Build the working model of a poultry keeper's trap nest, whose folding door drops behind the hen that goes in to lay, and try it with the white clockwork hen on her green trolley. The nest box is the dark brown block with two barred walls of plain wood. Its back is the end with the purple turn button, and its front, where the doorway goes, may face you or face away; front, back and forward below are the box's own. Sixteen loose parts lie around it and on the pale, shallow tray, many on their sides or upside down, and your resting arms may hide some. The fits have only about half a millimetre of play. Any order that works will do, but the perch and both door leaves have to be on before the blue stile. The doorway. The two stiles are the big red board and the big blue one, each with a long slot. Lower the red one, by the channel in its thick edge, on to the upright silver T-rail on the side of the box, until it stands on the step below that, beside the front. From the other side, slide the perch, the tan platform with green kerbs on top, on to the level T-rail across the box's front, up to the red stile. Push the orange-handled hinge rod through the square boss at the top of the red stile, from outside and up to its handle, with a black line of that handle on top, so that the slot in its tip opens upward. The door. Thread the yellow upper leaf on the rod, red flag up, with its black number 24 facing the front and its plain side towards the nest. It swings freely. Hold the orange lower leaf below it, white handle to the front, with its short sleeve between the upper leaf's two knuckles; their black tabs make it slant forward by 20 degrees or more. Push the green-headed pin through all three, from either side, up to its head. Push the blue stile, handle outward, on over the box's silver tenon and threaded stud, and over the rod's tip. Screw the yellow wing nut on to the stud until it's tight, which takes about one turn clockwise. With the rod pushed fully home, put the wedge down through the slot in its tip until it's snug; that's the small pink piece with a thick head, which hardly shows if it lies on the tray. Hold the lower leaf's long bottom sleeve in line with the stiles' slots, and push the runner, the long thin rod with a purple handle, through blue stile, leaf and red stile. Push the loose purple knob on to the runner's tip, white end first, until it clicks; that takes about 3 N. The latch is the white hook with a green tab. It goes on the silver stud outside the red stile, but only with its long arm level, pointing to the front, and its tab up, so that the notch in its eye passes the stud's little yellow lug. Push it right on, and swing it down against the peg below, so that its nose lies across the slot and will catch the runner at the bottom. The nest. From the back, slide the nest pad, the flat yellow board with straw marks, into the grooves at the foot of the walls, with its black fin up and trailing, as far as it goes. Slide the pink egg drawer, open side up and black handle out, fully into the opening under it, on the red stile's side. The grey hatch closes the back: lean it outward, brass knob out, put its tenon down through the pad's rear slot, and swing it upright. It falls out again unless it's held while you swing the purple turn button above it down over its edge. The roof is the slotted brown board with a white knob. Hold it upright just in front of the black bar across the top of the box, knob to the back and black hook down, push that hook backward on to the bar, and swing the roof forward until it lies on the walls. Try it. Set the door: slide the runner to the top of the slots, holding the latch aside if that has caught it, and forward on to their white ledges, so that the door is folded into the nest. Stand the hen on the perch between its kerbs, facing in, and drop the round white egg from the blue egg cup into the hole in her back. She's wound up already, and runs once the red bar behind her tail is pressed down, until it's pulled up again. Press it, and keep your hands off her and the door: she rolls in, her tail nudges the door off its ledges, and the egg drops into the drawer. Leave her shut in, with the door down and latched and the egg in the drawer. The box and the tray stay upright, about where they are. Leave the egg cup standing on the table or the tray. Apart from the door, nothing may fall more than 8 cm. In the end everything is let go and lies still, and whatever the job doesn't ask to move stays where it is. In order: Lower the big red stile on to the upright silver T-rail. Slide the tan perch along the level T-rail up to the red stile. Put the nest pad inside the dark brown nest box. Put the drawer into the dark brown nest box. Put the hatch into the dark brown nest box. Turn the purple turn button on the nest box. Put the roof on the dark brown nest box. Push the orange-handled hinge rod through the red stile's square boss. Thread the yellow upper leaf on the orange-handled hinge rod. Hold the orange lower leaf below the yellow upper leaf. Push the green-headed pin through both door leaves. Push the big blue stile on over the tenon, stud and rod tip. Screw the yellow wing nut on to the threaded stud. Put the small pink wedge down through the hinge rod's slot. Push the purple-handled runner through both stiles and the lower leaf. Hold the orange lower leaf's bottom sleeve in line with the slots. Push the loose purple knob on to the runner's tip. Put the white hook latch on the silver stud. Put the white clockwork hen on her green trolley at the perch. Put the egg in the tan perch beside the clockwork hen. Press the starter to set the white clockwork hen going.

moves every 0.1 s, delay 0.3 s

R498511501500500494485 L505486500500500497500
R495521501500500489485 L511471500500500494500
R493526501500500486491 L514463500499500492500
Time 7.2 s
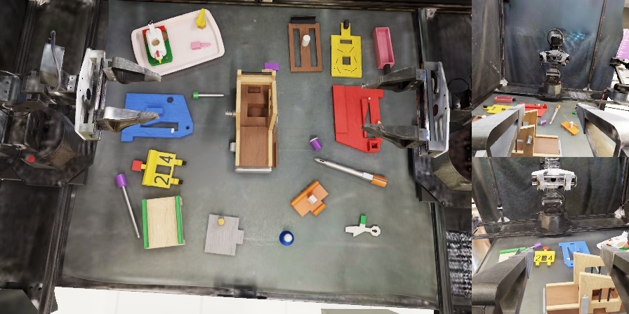C576 R550640306400500509509503600063 L468642311600500497503509600063

R494526503500500485500 L516457501499499490500
R495523503501500485500 L516456501499499490500
R495520504501500486500 L515457500499500490500
R496521504501500486500 L513456499499500490500
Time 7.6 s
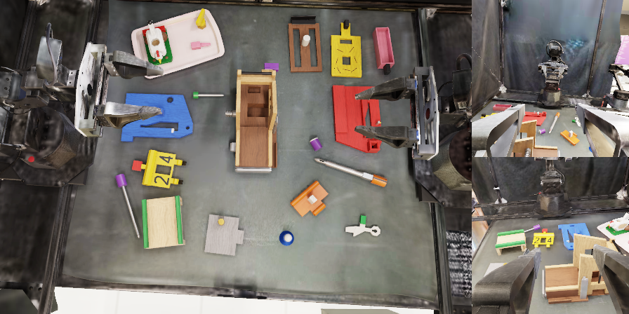C576 R548650306402516509509501600048 L471633311600493497503509600063

R498522504500500485500 L512454500499500489500
R499518503500499487500 L510458500499500490500
R501520504500500486500 L498459500500500489500
R502523504499500485500 L487458501499500488500
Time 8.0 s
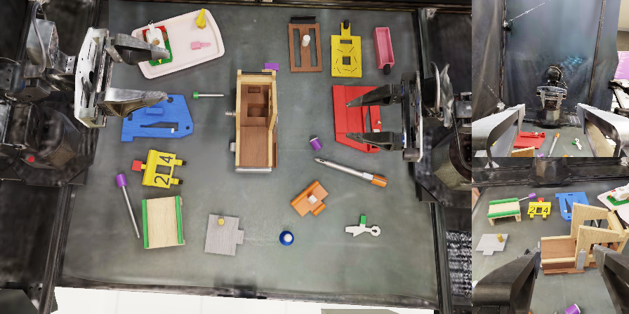C576 R548660307407535509509498600048 L476620311598482498504509599063

R501517504499500488500 L485464501499500489500
R502516503499500488500 L478468501499500489500
R504516503499500487500 L471470501499500489500
R505515503500500488500 L469472501500500489500
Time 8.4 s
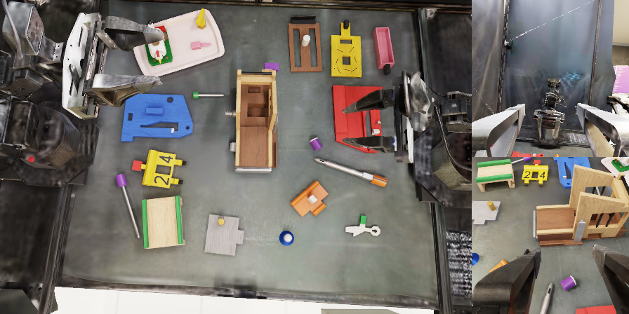C576 R550670307415552509508496600048 L474609311596472498505509599063

R506515504500500487500 L467478501500501490500
R507516504500500486500 L466482500500501490500
R508515504500500487500 L468484501500500491500
R511517503499500485500 L481491501500500495500
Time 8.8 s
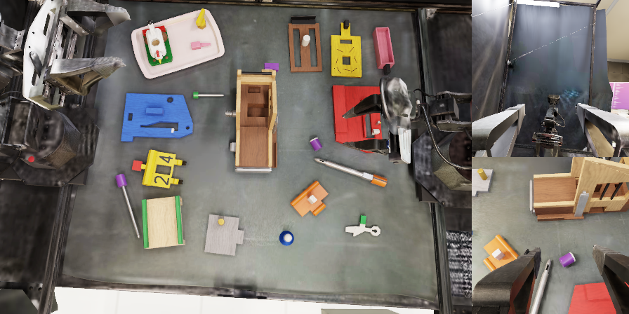C576 R552677308425566508506496600048 L463599311591459498506509599063

R514520503499500482500 L493498500
R518520503498499480500
R520519503498499480500 L501503499
R522516503498500480500
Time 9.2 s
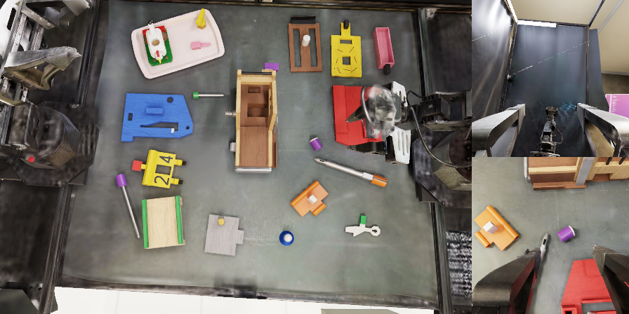C576 R558686308441580507505495600048 L454594312587451498507508599063

R523516502498500479500 L501502500
R524513502498499479500 L501501500
R523510502497499480500
R515504503498500487500 L502501500
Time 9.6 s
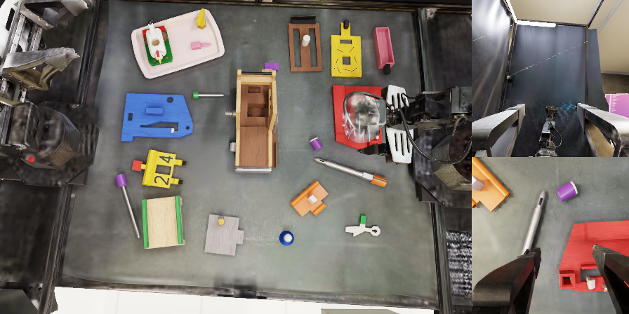C576 R567694309465593505503496600048 L454594311587451498507508599063

R512502502499500490500 L502501500
R512502501499499490500 L502501501
R512502501498499490500
R507500502499500493500 L502501501
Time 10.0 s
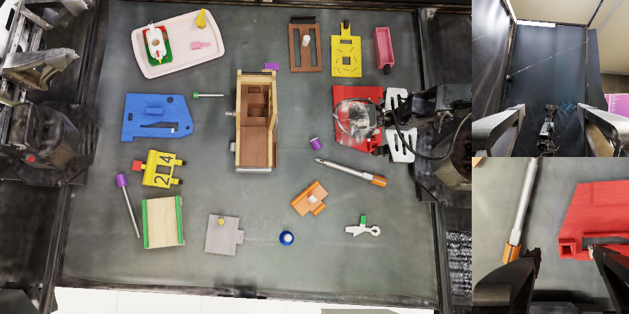C576 R575699309485599502502498600048 L454594311587451498507508599063

R504501502500500496500
R501501502500499498500
R500503502500499498500
R501504502500500498500
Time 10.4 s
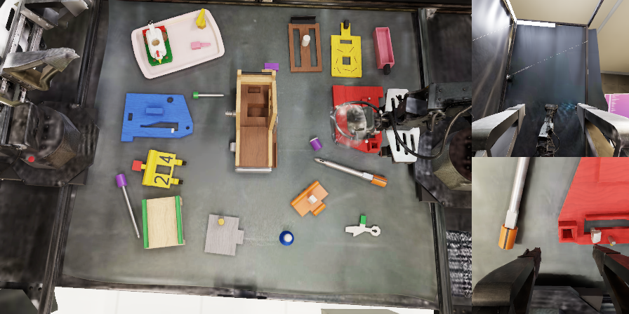C576 R579701309496600501501499600048 L454594311587451498507508599063

R502504501500500498500
R503504501
R502503501
hold
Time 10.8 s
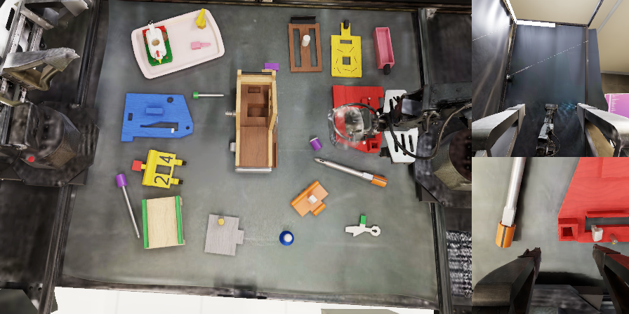C576 R580702309500600500501500600048 L454594311587451498507508599063

hold
hold
hold
hold
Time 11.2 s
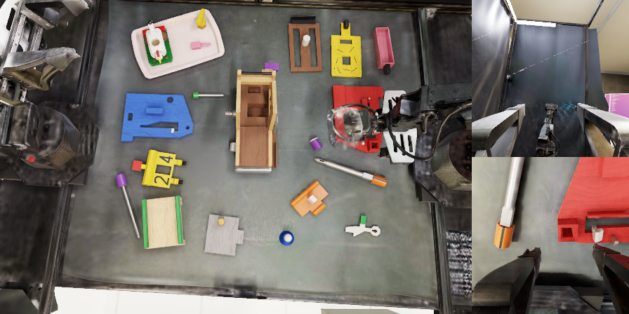C576 R580703310500600500501500600048 L455595312588452498507508599063

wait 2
R500505500499499499500
R500509501
R500513501
R501514500
R501514499
R500513499
R500509499
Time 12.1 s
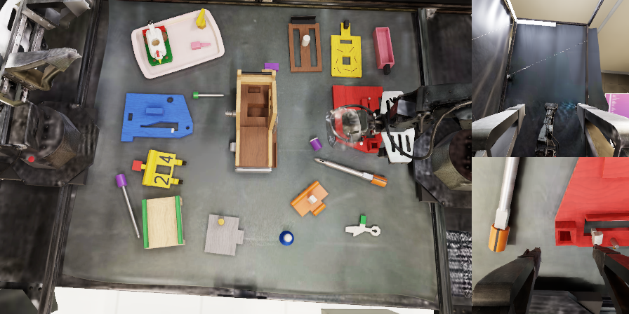C576 R580707310501600500500500600048 L455595312588452498507508599063

R500508499
R501508499
R500508500
R500507499
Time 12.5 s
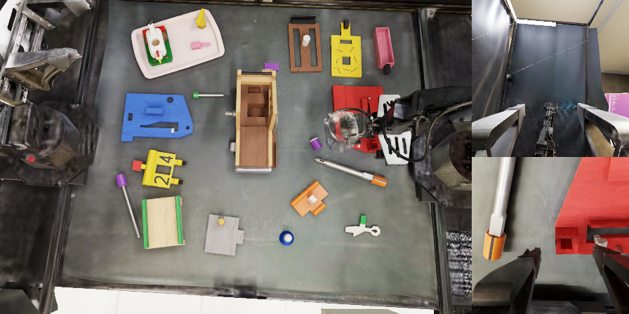C576 R580710310501600500500500600048 L455595312588452498507508599063

R501507499
R501506499
R501506499
R500504499
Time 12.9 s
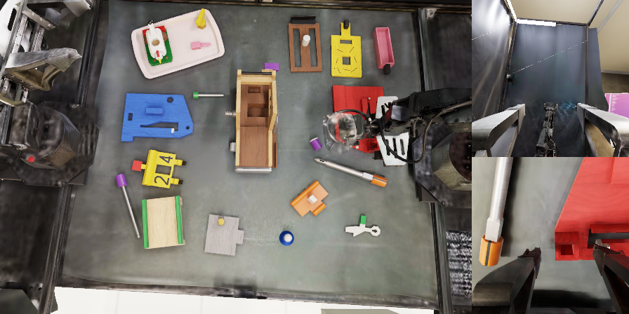C576 R580713310501600500500500600048 L455595312588452498507508599063

R501503499
hold
hold
hold
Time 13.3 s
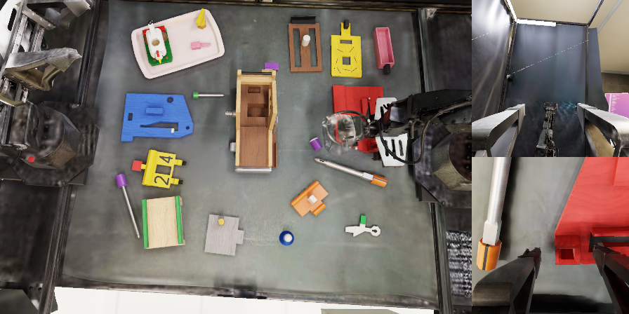C576 R580714310501600500500500600048 L455595312588452498507508599063

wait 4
R500500500500500500460
R499499500500500500460
R500500500500500500466
R500500500500500500479
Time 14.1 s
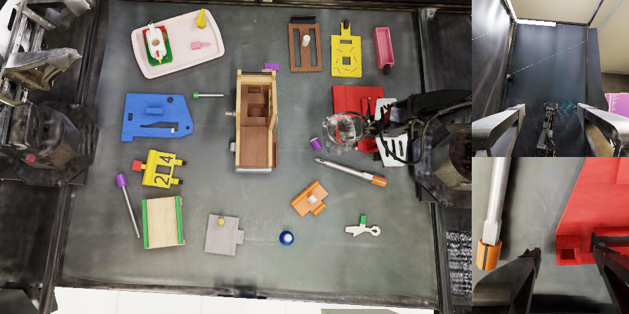C576 R581714310501600500500500600034 L455595312588452498507508599063

R499499500500500500479
R500500500500500500479
R499489500
R497478500
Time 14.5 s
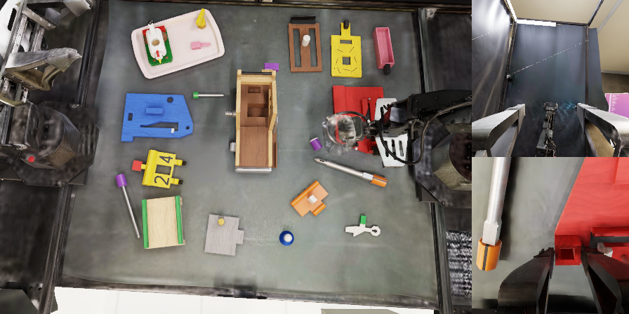C576 R581714310501600500500500600022 L455595312588452498507508599063

R489472499501503505490
R479471497502506509490
R470472493502510514490
R464473490501511517490
R462472487499512519490
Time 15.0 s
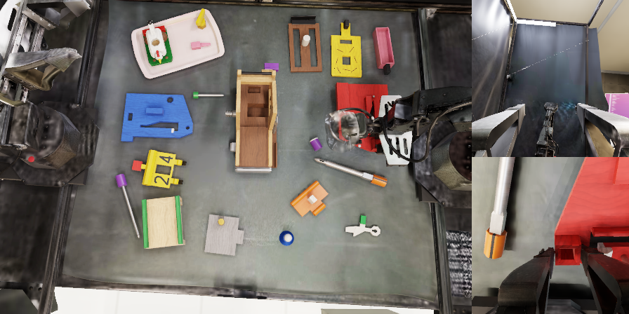C576 R580708310499600500505500600022 L455595312588452498507508599063

R461471485498512520490
R462468483497512520490
R463466482496511520490
R466465480494511519490
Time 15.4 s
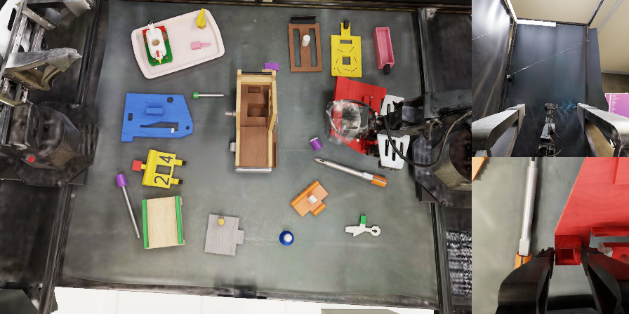C576 R570700305481598501521504598022 L455595312588452498507508599063

R467463479492511520490
R469461477491510519490
R470459476490509519490
R473458475488508518490
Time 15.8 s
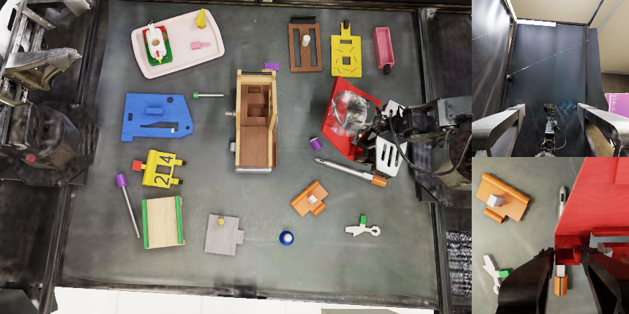C576 R561692298462592498534516592022 L455595312588452498507508599063

R476457475487508518490
R478456474486508518490
R481455473485507517490
R484454473485505516490
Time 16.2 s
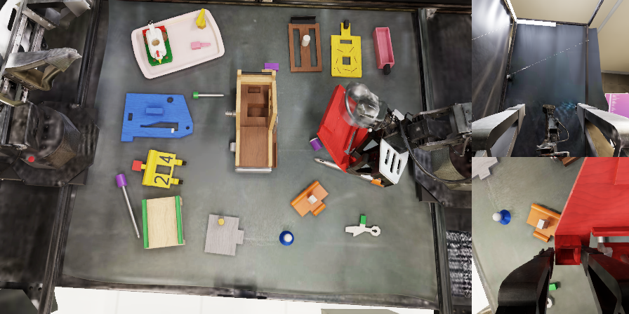C576 R554681290445583491542536583022 L455595312588452498507508599063

R486453473484505516490
R487453474483505515490
R488453475483504514490
R485460484484506514490
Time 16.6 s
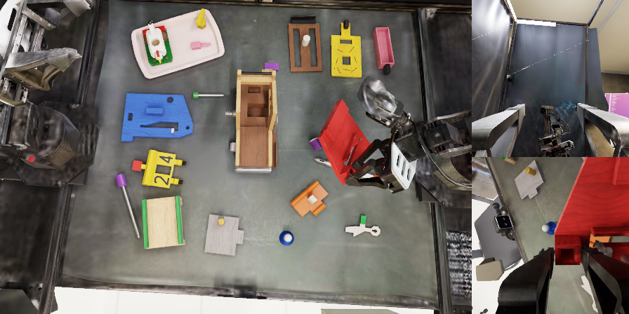C576 R550669282432571482543558570022 L455595312588452498507508599063

R482466492485508515490
R476476505487510515490
R474485514490511515490
R474492523490514514490
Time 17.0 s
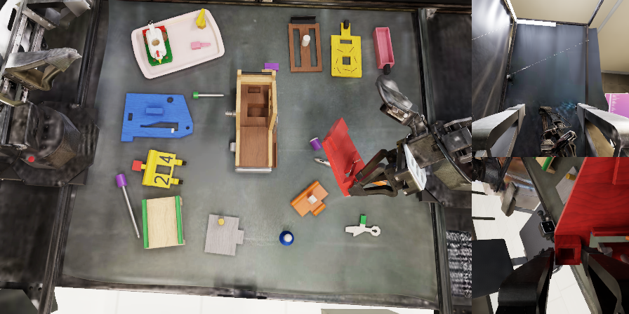C576 R546658276421557476539576551022 L455595312588452498507508599063

R476495526490514514490
R479494527490513515490
R481493528490512516490
R485492529490511516490
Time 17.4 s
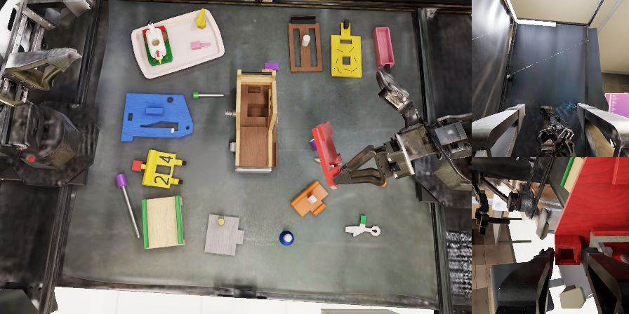C576 R538655282410540482533588534022 L455595312588452498507508599063

R488492528492509517490
R492491526493508517490
R496491523493507516490
R498492516495505512490
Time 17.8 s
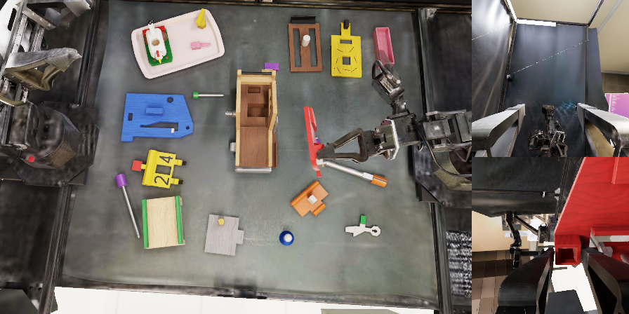C576 R533654292403523493521597514022 L455595312588452498507508599063

R499493513496504510490
R498494512496503509490
R498495510497503508490
R496497506499501506490
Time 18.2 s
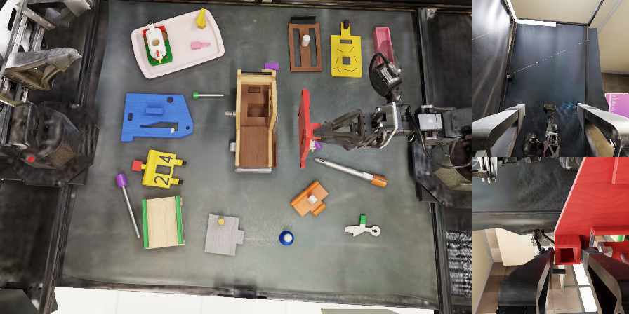C576 R531653299400508499508600504022 L455595312588452498507508599063

R494499502500500504490
R494499502
R494499500
R493500500
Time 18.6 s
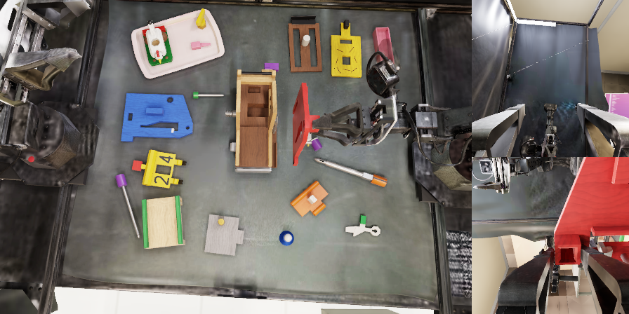C576 R530653302400502502502600500022 L455595312588452498507508599063

R492499499
R493496499
R495493499
R496491499501499503490
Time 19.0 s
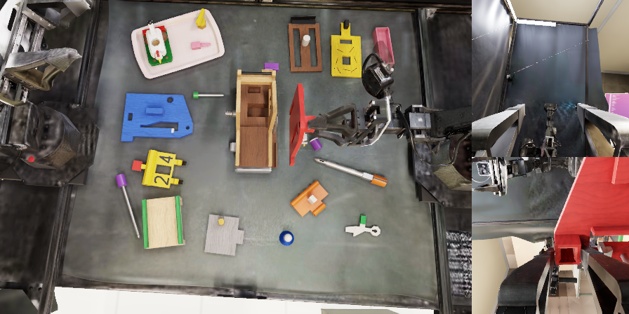C576 R529656302400503502503600499022 L455595312588452498507508599063

R496490499501500503490
R496490499501500503490
R496490498502499503490
R496490497502499503490
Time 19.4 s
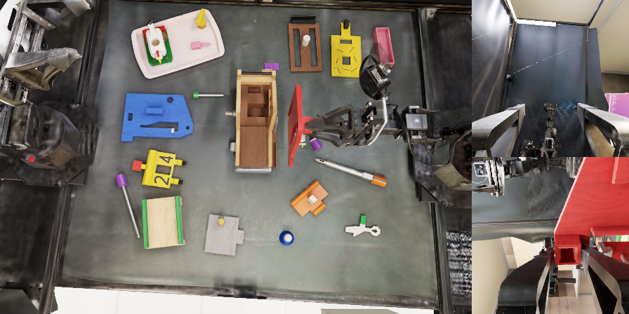C576 R529657303400503502503600499022 L455595312588452498507508599063

R496490497502499503490
R496490497502499503490
R496490497502499503490
R496490497502499503490
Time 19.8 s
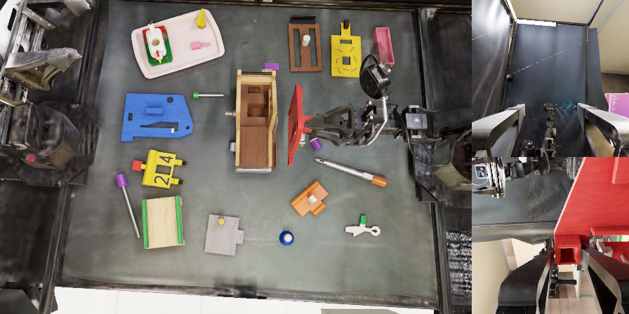C576 R529657303400503503503600499022 L455595312588452498507508599063

R496490496502498503490
R496490496501498503490
R496491497501499502490
R496491498
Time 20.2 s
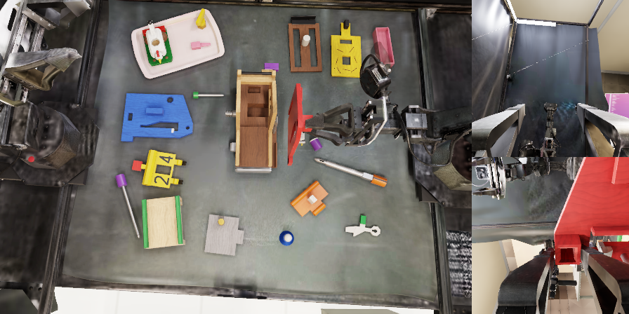C576 R529657303400502503502600499022 L455595312588452498507508599063

R496490497502499503490
R497490497502498503490
R496489497502498503490
R496490497501499503490
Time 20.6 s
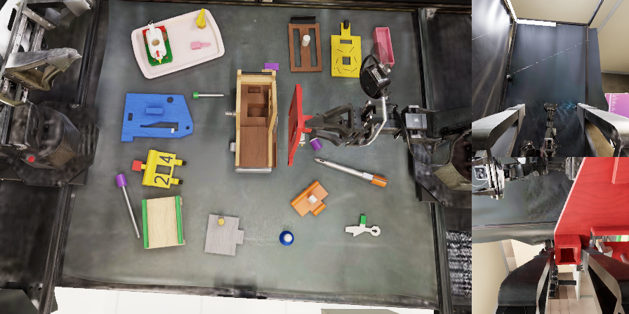C576 R529657303400503503503600498022 L455595312588452498507508599063

R496490499501500503490
R496490498501499503490
R496490497502499503490
R496490498502499502490
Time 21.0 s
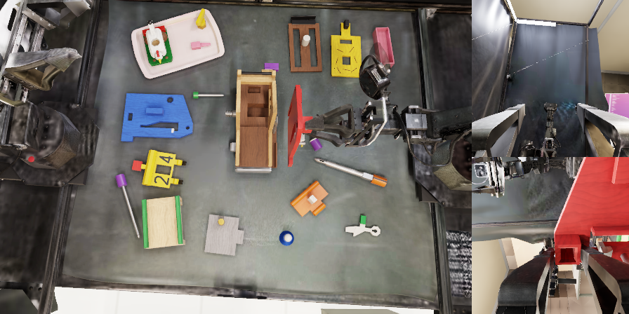C576 R529657303400503503503600498022 L455595312588452498507508599063

R496490497502499503490
R496489497502499503490
R497489497502499503490
R497489498502499503490
R496490497502498503490
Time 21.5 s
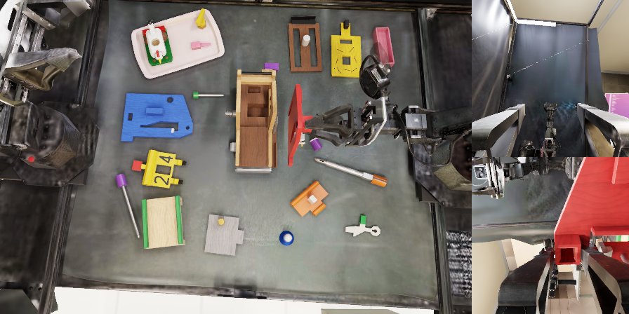C576 R529657303400503503503600499022 L455595312588452498507508599063

R496490497502499503490
R497489497502499503490
R497489497502499503490
R496490497502499503490
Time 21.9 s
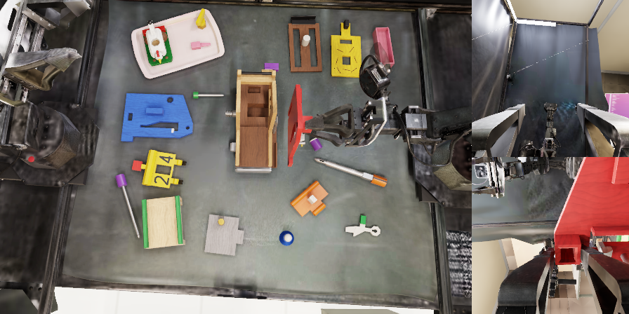C576 R529657303400503503503600499022 L455595312588452498507508599063

R497490497502499503490
R496490497502499503490
R497490497502498503490
R496490496502498502490
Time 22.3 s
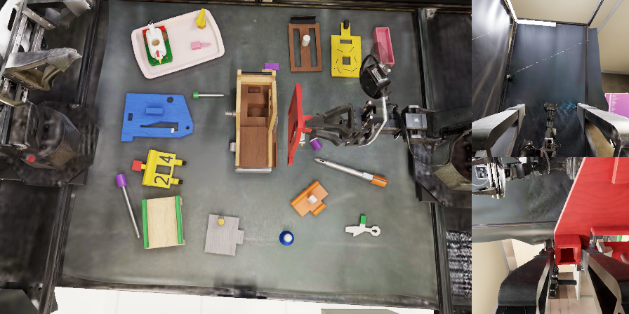C576 R529657303400503503502600499022 L455595312588452498507508599063

R497490497
R496490498
R496489498501499503490
R496488498501499503490
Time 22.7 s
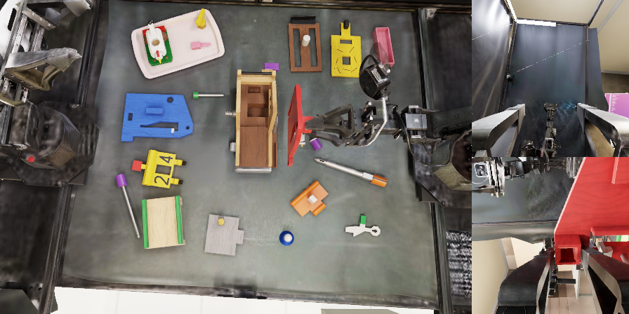C576 R529657303400503502503600499022 L455595312588452498507508599063

R496488498501499503490
R497489498501499503490
R496488498501499504490
R496488498501499504490
R496488498501499503490
R496490499501499503490
R497490499501500503490
R496489499502500503490
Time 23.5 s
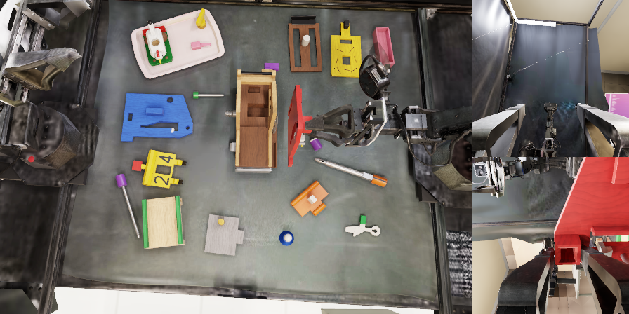C576 R529657303400503502503600499022 L455595312588452498507508599063

R496489498502499503490
R496489498502499503490
R497490497501499503490
R497490497501499503490
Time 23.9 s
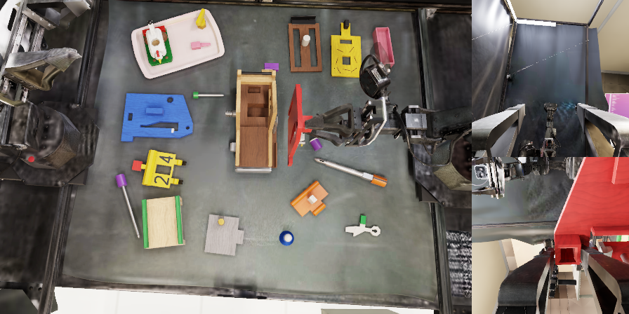C576 R529657303400503503503600499022 L455595312588452498507508599063

R496490497501499503490
R496489498502499503490
R496490497502499503490
R496490498502499503490
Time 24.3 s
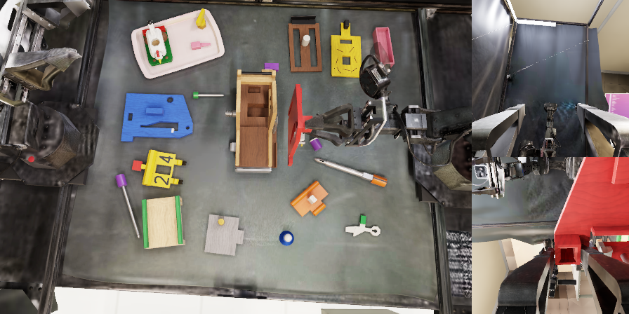C576 R529657303400503503503600499022 L455595312588452498507508599063

R496490497502499503490
R497489497502499503490
R497489497502499503490
R497491497502498502490
R496490496502498503490
R497490497501499503490
R497490498501499503490
R496490498
R497489498502499503490
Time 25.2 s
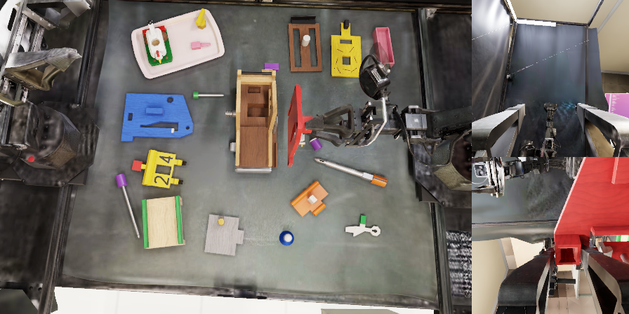C576 R529657303400503503503600499022 L455595312588452498507508599063

R497489497501499503490
R497489497501499503490
R496490498501499503490
R497491498
R497489498501499503490
R497490498
R490488498501499503490
R485487498501499504490
R486487499501499504490
R487487499501499504490
R487486498501499504490
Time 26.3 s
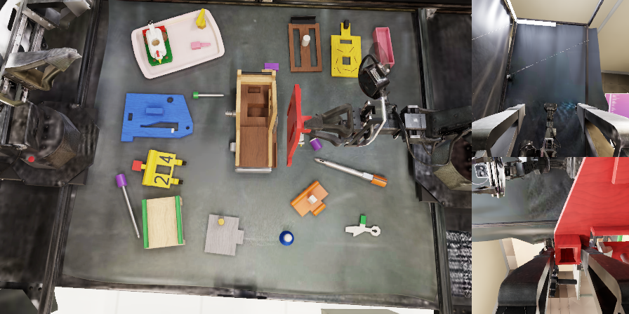C576 R527656303400502503502600499022 L455595312588452498507508599063

R486486498501499504490
R489486498501499504490
R492489497501499504490
R495492496501499504490
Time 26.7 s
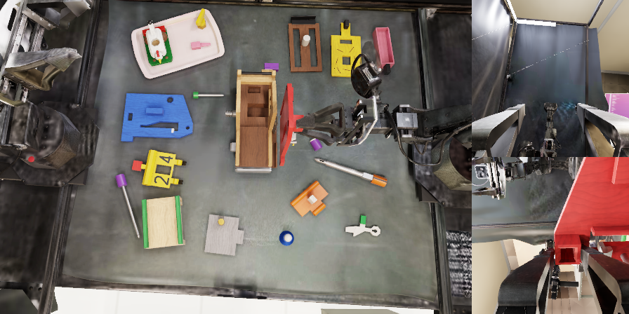C576 R524656303400502503502600498022 L455595312588452498507508599063

R495494494502499504490
R496496492502499503490
R497495493502499503490
R498493494501498503490
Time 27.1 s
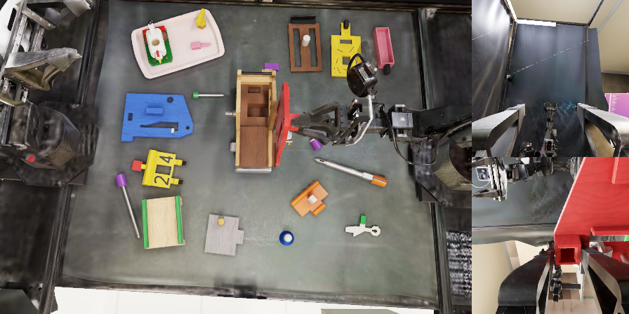C576 R522656303400500503500600498022 L455595312588452498507508599063

R499494495
R499495495
R499494496
R498494495
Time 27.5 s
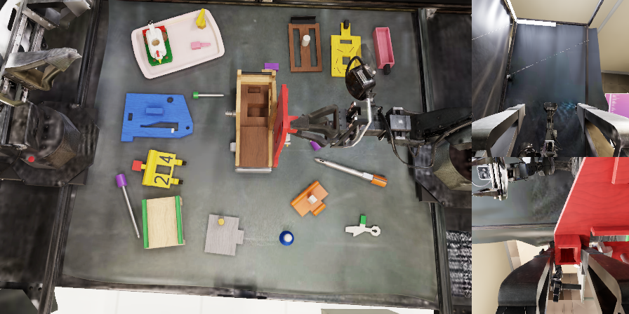C576 R522656303400499503499600498022 L455595312588452498507508599063

R498494496
R499494496
R499493496
R499494496
